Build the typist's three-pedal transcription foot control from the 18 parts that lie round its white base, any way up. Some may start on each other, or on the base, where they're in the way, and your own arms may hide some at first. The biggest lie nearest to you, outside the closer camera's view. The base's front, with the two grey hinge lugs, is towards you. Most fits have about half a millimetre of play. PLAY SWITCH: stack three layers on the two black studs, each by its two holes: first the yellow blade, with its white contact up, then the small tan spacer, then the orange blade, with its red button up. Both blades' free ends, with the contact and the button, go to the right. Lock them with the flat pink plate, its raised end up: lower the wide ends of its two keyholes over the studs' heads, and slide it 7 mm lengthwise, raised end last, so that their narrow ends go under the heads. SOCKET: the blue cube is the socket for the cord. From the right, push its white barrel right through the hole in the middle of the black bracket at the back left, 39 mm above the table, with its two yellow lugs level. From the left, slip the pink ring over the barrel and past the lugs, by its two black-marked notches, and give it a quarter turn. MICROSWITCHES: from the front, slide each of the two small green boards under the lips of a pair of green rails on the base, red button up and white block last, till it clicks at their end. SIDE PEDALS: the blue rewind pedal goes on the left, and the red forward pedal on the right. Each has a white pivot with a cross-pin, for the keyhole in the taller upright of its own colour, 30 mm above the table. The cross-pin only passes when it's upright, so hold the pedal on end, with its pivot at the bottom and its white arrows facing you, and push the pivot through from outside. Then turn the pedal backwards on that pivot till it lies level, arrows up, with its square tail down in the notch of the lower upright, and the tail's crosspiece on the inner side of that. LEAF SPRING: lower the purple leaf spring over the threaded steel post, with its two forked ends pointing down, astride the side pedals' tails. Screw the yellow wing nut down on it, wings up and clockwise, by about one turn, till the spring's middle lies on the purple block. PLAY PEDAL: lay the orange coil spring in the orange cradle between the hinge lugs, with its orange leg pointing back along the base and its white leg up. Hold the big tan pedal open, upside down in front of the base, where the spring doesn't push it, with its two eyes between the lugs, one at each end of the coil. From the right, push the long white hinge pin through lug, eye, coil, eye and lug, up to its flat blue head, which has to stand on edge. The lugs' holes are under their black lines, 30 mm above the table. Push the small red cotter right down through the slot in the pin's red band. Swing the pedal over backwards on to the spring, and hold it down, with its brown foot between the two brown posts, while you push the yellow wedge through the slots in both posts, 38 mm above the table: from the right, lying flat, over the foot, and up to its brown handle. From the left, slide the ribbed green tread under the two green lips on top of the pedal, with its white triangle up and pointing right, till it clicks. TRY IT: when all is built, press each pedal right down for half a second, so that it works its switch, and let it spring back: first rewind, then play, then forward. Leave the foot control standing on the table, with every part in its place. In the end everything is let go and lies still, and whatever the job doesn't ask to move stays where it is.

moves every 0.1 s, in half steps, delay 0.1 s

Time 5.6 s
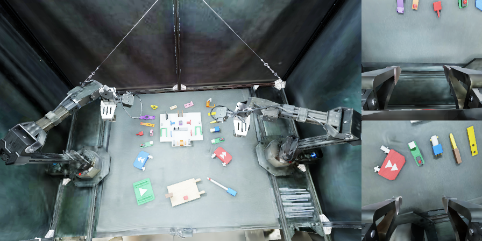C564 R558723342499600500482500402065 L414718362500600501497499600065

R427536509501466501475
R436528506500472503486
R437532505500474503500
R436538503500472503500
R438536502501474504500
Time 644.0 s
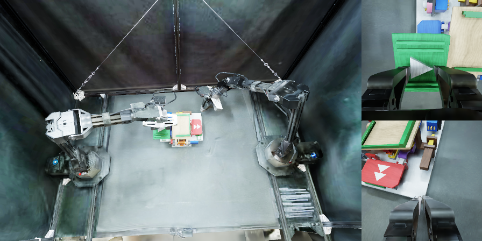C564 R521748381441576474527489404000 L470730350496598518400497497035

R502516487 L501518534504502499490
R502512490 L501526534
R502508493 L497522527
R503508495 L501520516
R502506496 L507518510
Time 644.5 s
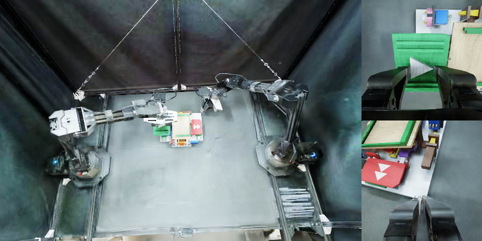C564 R521749380441576473527488405000 L470735355496598520400497497035

R502506496 L508514506
R502506496 L508514506
R502506496 L508506506
R502506496 L510506505
R502506496 L514506504
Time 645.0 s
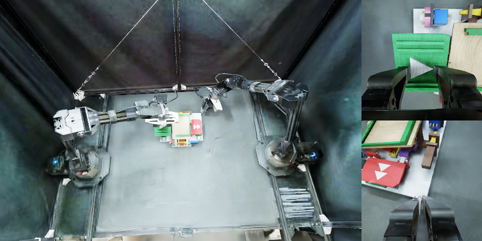C564 R521750380442576473528487405000 L471738356495598519400496498035

R500502497 L515502505
L514496506
L510492505
L510492505
L510490505
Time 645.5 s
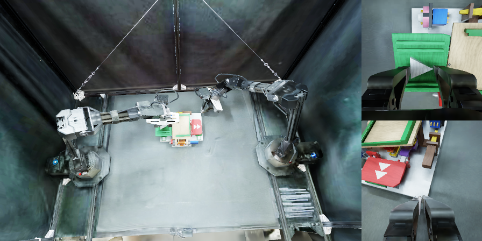C564 R521750380442577473528487405000 L472740356495598519400495497035

L510490502
L508492503
L508492503
L508492503
L508492503
L508492503
L507492502
L504494502
L503496500
L503496500
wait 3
R496504498
R490508495
R488510495
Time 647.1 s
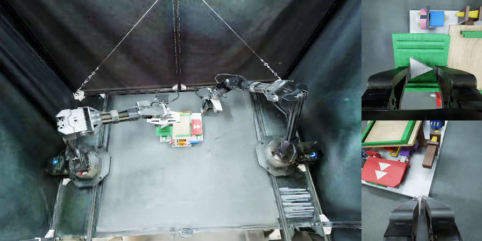C564 R521750380442577473528487405000 L473739357496598520400496497035

R485508495
R486506499503500500500
R486506505
R490506504
R494506505
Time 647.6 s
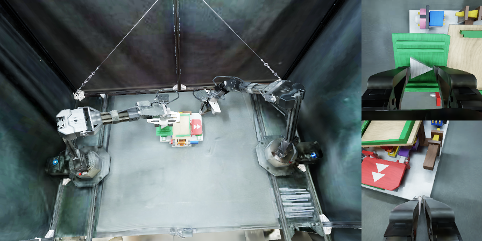C564 R519753379443577473528487405000 L473739357496598520400496498035

R503510503499500501500
R511516503
R513518502
R515520502
R518526500
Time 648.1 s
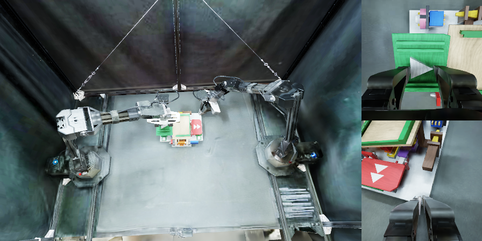C564 R519753379441576473528488405000 L473739357496598520400496498035

R518524500
R521528500
R523532498499502493500
R523532498499502493500
R523532498499502493500
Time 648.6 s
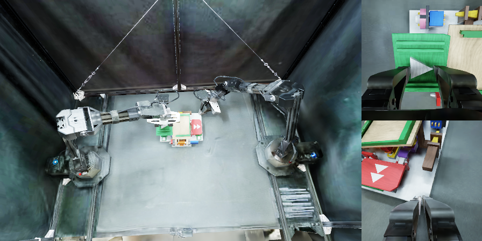C564 R519753379440575473528488405000 L473739357496598520400496498035

R520530495499500493500
R517528495499500493500
R519530494499498493500
R519528494499498493500
R519528494499500493500
R519528494499500493500
R519530494499498493500
R517530495499498493500
R519530494499498493500
R520528495499500493500
R519530497499500493500
R520530495498498491500
R520530495499500493500
R519528497499500493500
R517528495499498493500
R517528495499498493500 L501502501500502503490
R519528497499500493500 L503506500
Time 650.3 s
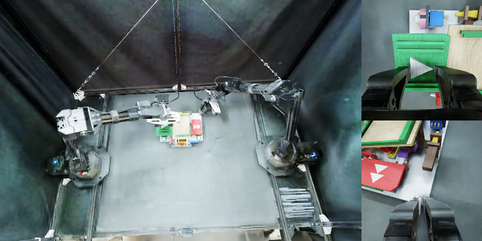C564 R519753379439575474528489405000 L473739357496598520400497498035

R519528497499500493500 L506508500
R519528497499500493500 L506514500
R519530494498498491500 L506516500
R520530495498498491500 L507514499
R519528497499498493500 L507514499
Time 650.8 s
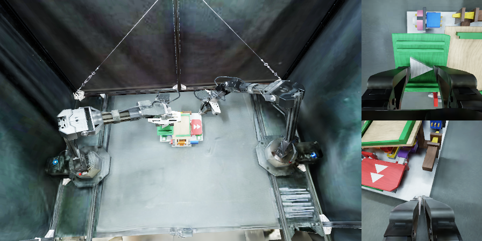C564 R519753379439575474528489405000 L474739357496598520400497498035

R517528495499498493500 L507514499
R517528495499498493500 L506514500
R517528495498500491500 L504516499
R517528495499498493500 L506512497
R519528494499498493500 L507512499500500500490
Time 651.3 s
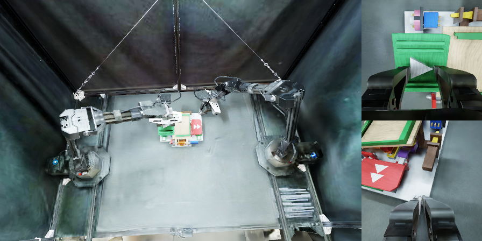C564 R519753379439575474528489405000 L475740357496598520400497498035

R519528497499500493500 L507512499
R519528494498498491500 L507510496
R520530495498498491500 L507510496
R519528497499500493500 L506510497
R517528495499498493500 L507510499
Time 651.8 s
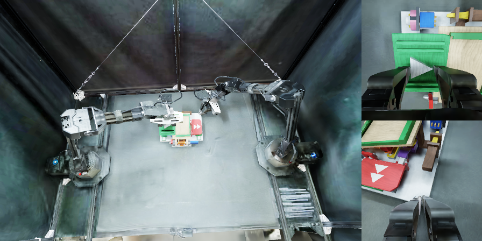C564 R519753379439575474528489405000 L477740357497598521400498498035

R517528495499498493500 L507510499
R519528497499500493500 L507510499
R519528497499500493500 L507510499499500501490
R519528494498498491500 L510510499
R519530494498498491500 L511512498
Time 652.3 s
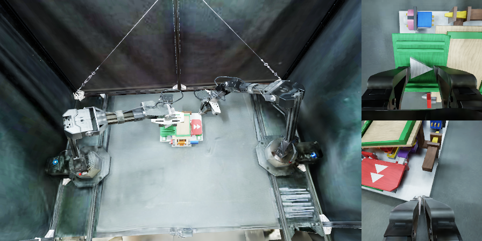C564 R519753379439575474528489405000 L478740357497598520400497498035

R517528495499498493500 L514508498500502497490
R519530494498498491500 L500500500500500500490
R519528497499500493500 L500500500
R520530495499500493500
R519528494498498491500
R520530495498498491500 L503502500
R520528495499498493500 L504504502
R520528495498498491500 L506504500
R519528494498498491500 L506508500
R519528497499500493500 L508510500500500497490
R517528495499498493500 L511512501
R519530494498498491500 L514510501
R519528494498498491500 L500500500500500500490
R519528497499500493500
R517528495499498493500
R519528494498498491500
R519528497498500491500 L493496501
R520528495499498493500 L486492502
R519528494499498493500 L486492502
R520530495498500491500 L486494502
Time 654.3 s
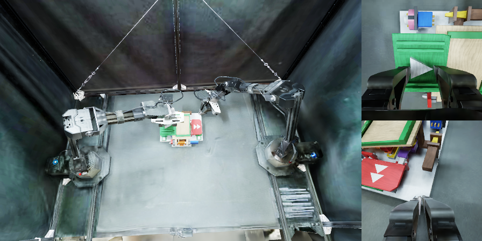C564 R519753379439575474528489405000 L477740357496598520400497498035

R519530494498498491500 L484496503
R519528494498498491500 L479502503
R517528495499498493500 L476502503499498501490
R520528495499498493500 L477502504
R520528495498498491500 L477504502
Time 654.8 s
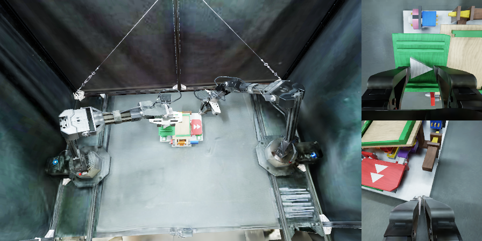C564 R519753379439575474528489405000 L475739357497598520400497498035

R519528494498498491500 L482504500
R519528494499498493500 L486504502
R519528494499498493500 L491504502497498503490
R519528494498498491500 L497508500
R520530495498498491500 L497508500
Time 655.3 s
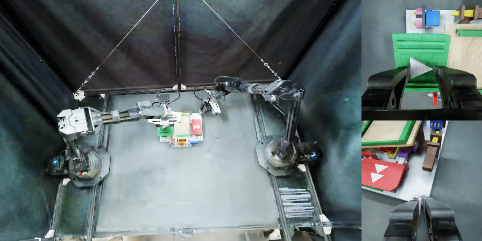C564 R519753379439575474528489405000 L474739356497598520400498498035

R520528495499498493500 L497508503
R517528495499498493500 L497508503
R520528495498500491500 L497508503
R520528495498500491500 L494510503
R519528494499498493500 L494510503
R519530494498498491500 L494510503
R520530495498500491500 L494510503
R519528494499498493500 L494510500
R520528495499498493500 L494510503
R519528494498498491500 L494510503
R519528494498498491500 L494508503
R519528497499498493500 L496508501
R520528495499498493500 L494508503
R519528494498498491500 L494508503
R520528495498500491500 L496508501
R517528495499498493500 L494508503
R519528494499498493500 L494508503
R520528495498498491500 L494508503
R520528495498500491500 L494508503
R519528497499498493500 L496508501
R520528495499498493500 L494506503
R517528495498500491500 L496504501
R519528494498498491500 L496504501
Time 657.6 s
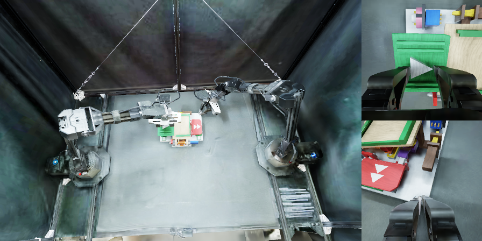C564 R519753379439575474528489405000 L474740356497598519400497497035

R520528495499498493500 L496504501
R520528495499498493500 L496504501
R519528494498498491500 L496504501
R519528494498498491500 L497508503
R519528497499498493500 L498512504
R520528495499498493500 L501510504
R519528494498498491500 L503508503
R519528494498498491500 L504508502
R520528495499498493500 L505508503
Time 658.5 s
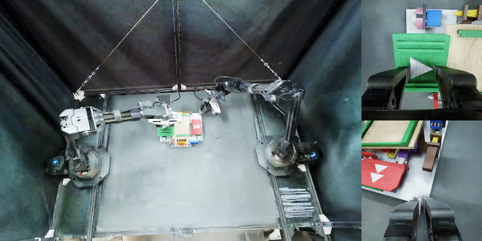C564 R519753379439575474528489405000 L474741357496598519400496497035

R517528495499498493500 L507508502
R519528494498498491500 L510506502
R519528494498498491500 L508506500
R520528495499498493500 L511506498
R519528494499498493500 L511504498
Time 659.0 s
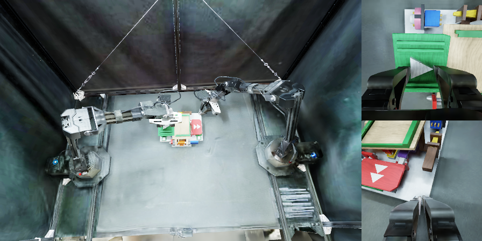C564 R519753379439575474528489405000 L475742357496598519400496497035

R519528494498498491500 L513504496
R519530494498498491500 L512504495
R519528497499498493500 L512502495501502499490
R519528494499498493500 L512504495
R520528495498498491500 L512504495
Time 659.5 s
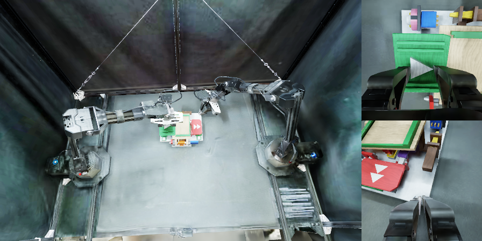C564 R519753379439575474528489405000 L476742358496598519400496497035

R519528494498498491500 L513502494
R519528497499498493500 L513504494
R519528497499498493500 L513502494
R517528495498500491500 L513504494
R520528495498500491500 L516502494500502497490
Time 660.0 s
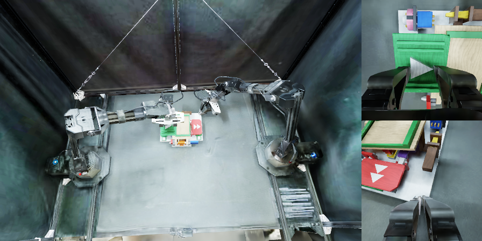C564 R519753379439575474528489405000 L478742358496598519400497497035

R520528495499498493500 L517502495
R519528494499498493500 L517502495502502496490
R519528494498498491500 L519502494
R520528495498498491500 L520500493502502496490
R520528495499498493500 L520500493500502494490
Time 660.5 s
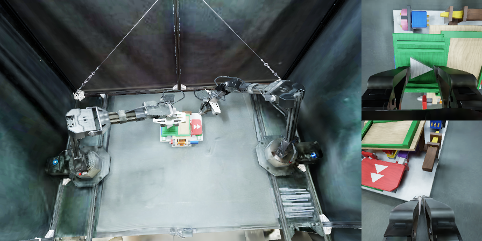C564 R519753379439575474528489405000 L480742358498598519400498498035

R519528497499498493500 L519500494
R519528494498498491500 L517500492
R520528495498498491500 L517498492
R519528494499498493500 L519498494503502500490
R519528497499498493500 L517498492
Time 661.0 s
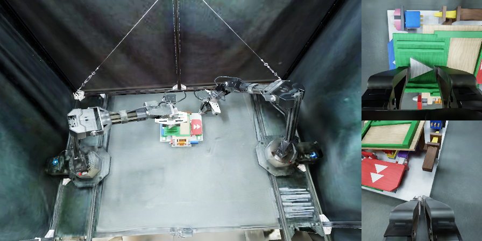C564 R519753379439575474528489405000 L482742358500598519400500498035

R519528494498498491500 L517498492
R519528494498498491500 L514498495
R520528495499498493500 L510498496501500499490
R520528495499498493500 L507498496
R519528494498498491500 L506500495
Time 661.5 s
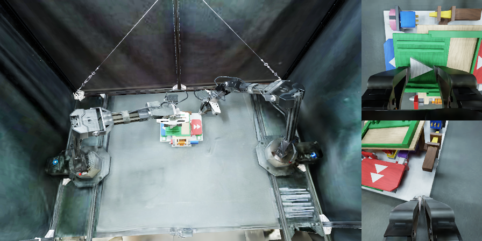C564 R519753379439575474528489405000 L484742358499598520400500499035

R519528494498498491500 L506500495
R517528495499498493500 L506500495
R519528494499498493500 L506500495
R519528494498498491500 L506500495
R520528495498498491500 L506498495
R520528495499498493500 L506498495
R519528494499498493500 L506500495
R520528495498500491500 L506500495
R519528494498498491500 L504498496
R519530494498498491500 L504500496
R519528497499498493500 L504500496
R520528495499498493500 L504500496
R519528494498498491500 L504498496
R520528495498498491500 L503500497
R520528495499498493500 L503500497
R517528495499498493500 L503500497
R519528494498498491500 L503500497
R519528494498498491500 L503500497
R520528495499498493500 L502500496
R519528497499498493500 L502500496
R519528494498498491500
R519528494498498491500 L500500497499500499514
R520528495499498493500 L500500497499500499511
R520528495499498493500 L500500497499500499508
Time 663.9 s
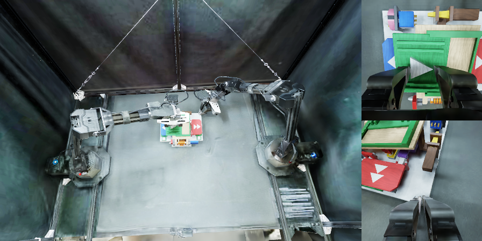C564 R519753379439575474528489405000 L485742357500598521400500499040

R519528497499500493500
R519528494498498491500
R520530495498498491500
R520528495499498493500 L502498496501500501500
R520528495499498493500 L506496495
R520528495498498491500 L507496493
R520528495498498491500 L510496496504500502500
R519528494499498493500 L511496498
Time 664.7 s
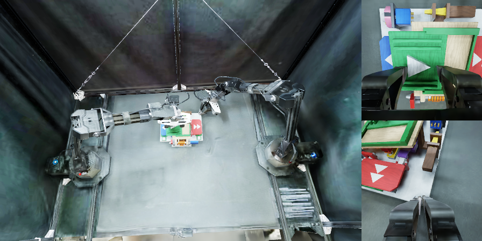C564 R519753379439575474528489405000 L486741356500598521400501499044

R517528495499498493500 L513494502506500500500
R519528494498498491500 L514492504507500499500
R520528495498500491500 L515496502
R520528495499498493500 L515494502
R520528495499498493500 L515496502
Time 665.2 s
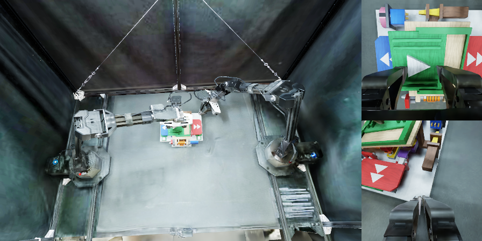C564 R519753379439575474528489405000 L489741356500597524400501499044

R519528494498498491500 L514496504
R519528494498498491500 L515496502
R517528495499498493500 L515496502
R520528495499498493500 L517494501
R520528495498498491500 L517494501
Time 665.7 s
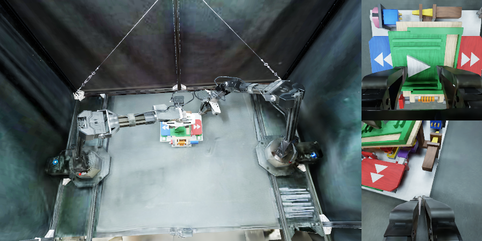C564 R519753379439575474528489405000 L492741356500597525400500499044

R519528494498498491500 L516496499
R519528494499498493500 L514494498
R519528494499498493500 L516492497
R519528494498498491500 L516494497
R520528495498500491500 L516492497
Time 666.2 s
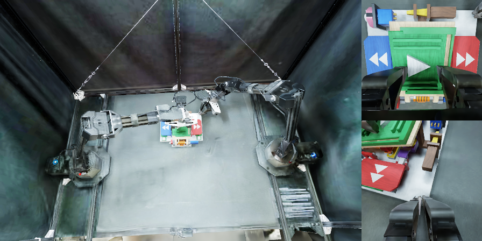C564 R519753379439575474528489405000 L494741356499597525400500499044

R519528497499498493500 L516492494
R519528494499498493500 L514492495
R519528494498498491500 L516492497
R520528495498500491500 L517492495
R519528494499498493500 L520490495
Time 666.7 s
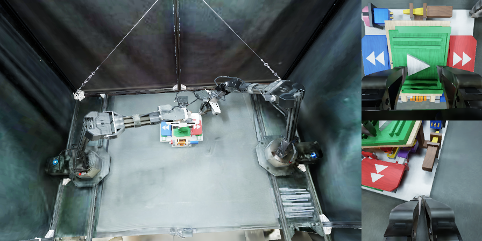C564 R519753379439575474528489405000 L495741356498597525400499498045

R520528495499498493500 L521490497
R520530495498498491500 L526490496500500494500
R520530495498500491500 L524490497502502493500
R519528494498498491500 L524490494502502493500
R520528495499498493500 L524488494502502490500
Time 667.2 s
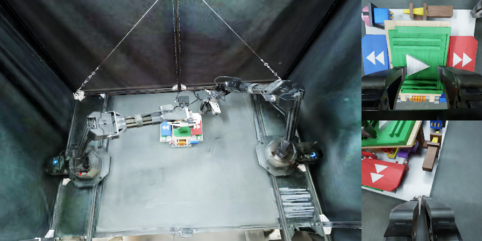C564 R519753379439575474528489405000 L496741356496597524400496497046

R517528495499498493500 L500500500500500500500
R520528495498498491500
R519528494498498491500
R519528494499498493500
R517528495499498493500 L501496499
R519528494498498491500 L501492499
R519528494498498491500 L501492499
R520528495499498493500 L501492499
R520528495499498493500 L505468493
R519528494498498491500 L506446486
R530510500496498490500 L479442495489506491460
R539492508496498487500 L449450503478510485460
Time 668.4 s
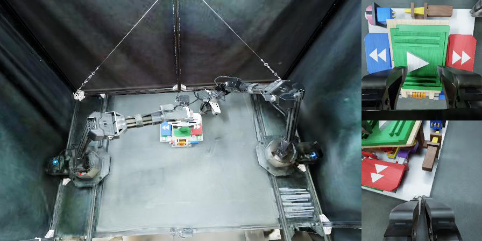C564 R519753379439575473528489405000 L496738354495597523400495498038

R553480506498496483500 L428470519474506477469
R553460509504500483500 L418494528476498476489
R546446513506500486500 L422508524480496478500
R545452505511500482500 L425516516483496478500
R545464500514502477500 L428522513487494479500
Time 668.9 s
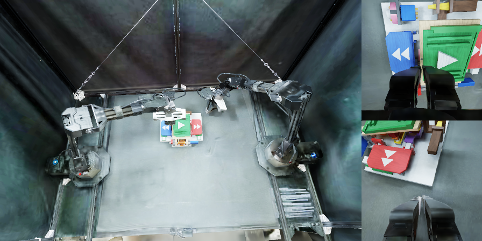C564 R529749379450582472527484405000 L481737356509599505400509502000

R537472499514502480500 L441518512491494481500
R536476498520500477500 L460520512495494488500
R538476498521502473500 L474522513498496491500
R527478500517502483500 L485516510
R522482504516502485500 L488510511
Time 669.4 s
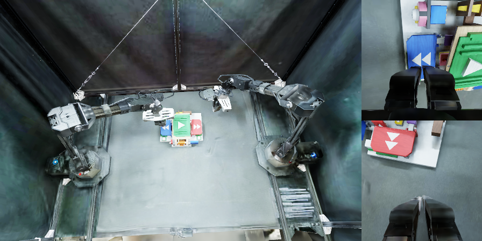C564 R538745379466593482522490403000 L472743357518598499402518499000

R524482508518504487500 L491506511
R524482508516502488500 L491506508
R519484507513502491500 L490506509
R514488506510502493500 L491506508
R511486506512502495500 L491504508
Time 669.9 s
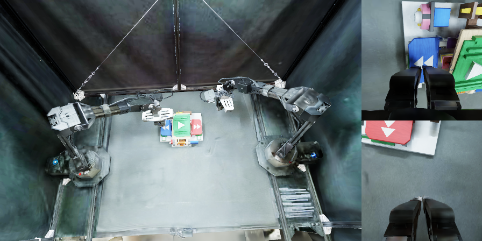C564 R543742380476597492519496402000 L471745358520598500402520498000

R511486506512502495500 L493502507
R512484508512502495500 L493502507
R509486508512502495500 L493502507
R505488506509500498500 L493502507
R500490503 L493502507
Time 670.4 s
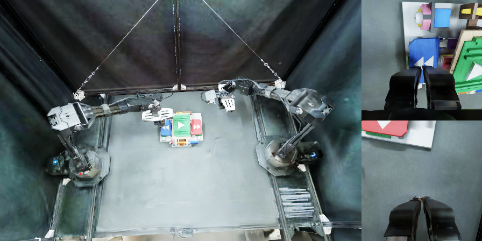C564 R546741381480598498518502402000 L471745358520598500402520498000

R499494501 L493502507
R499492501 L493502507
R499492501 L494502505
R499492501 L497500503
R499494501
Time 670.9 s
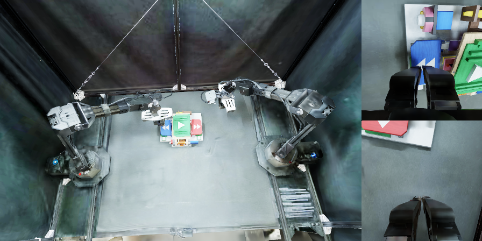C564 R546741381481598499518503402000 L470745359520598500402520498000

R499494501
R499496501
R497496503
R499496501
R499496501
R499496501
R499496501
R499496501
R499496501
hold
R499496501
R499496501
hold
R499496501
R499496501
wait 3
L499504499
L497512497
L499514499
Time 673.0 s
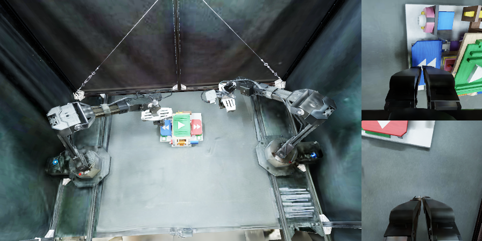C564 R546740381480598500518504402000 L470746359520598500402520498000

L500514500
L500514500
L499516501
L496516501
L496518501
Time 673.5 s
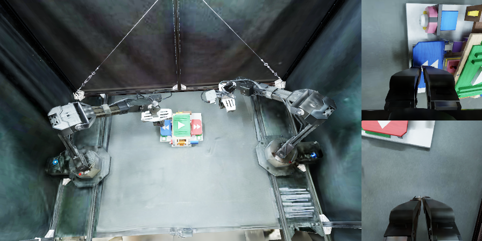C564 R546740381480598500518504402000 L470748359520598500402520498000

L497518500
L497520500
L497520500
L497520500
L499516499
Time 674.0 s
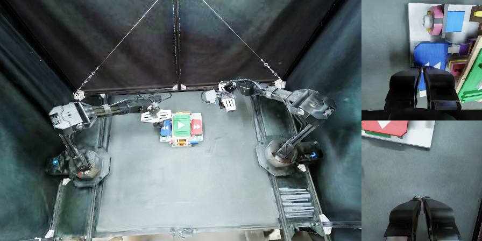C564 R546740381480598500518504402000 L469750359520598500402520498000

L499514499
L500514500
L499514499
L499514499
L500512500
L500514500
L500514500
L499514499
L499514499
L499514499
L499514499
L499514499
L500514500
L503492500
L508472500497498503500
L527440503503500506500
L544412507508502506500
L565418501514504506500
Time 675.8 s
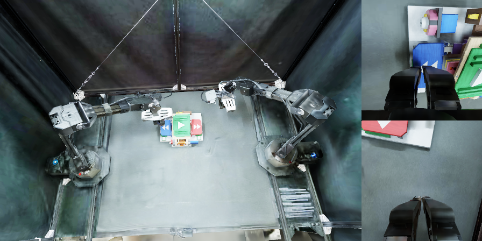C564 R546740381480598500518504402000 L471745360517598500402517497000

L578434495518504508500
L580454493519504510500
L554472495514502506500
L548480494514500504500
L548484494514498501500
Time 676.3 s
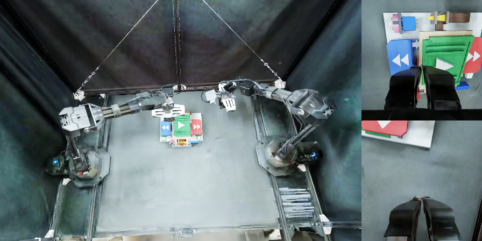C564 R546740381480598500518504402000 L483734360511599510401511500000

L550486490514500501500
L546486486511500501500
L530490492508500500500
L520500493
L516506491
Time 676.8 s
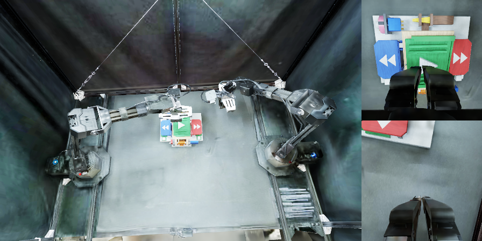C564 R546740381480598500518504402000 L490733359509598518400509500000

L518508490
L518508490
L515504490
L513504491
L511510488
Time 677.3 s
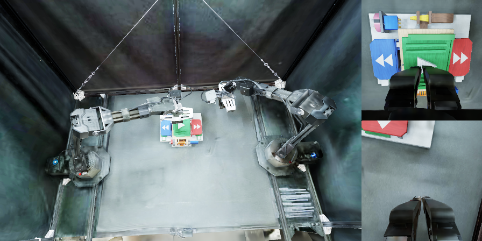C564 R546740381480598500518504402000 L492735358509598518400509500000

L509510489
L506508489
L506504492
L506500492
L506500492
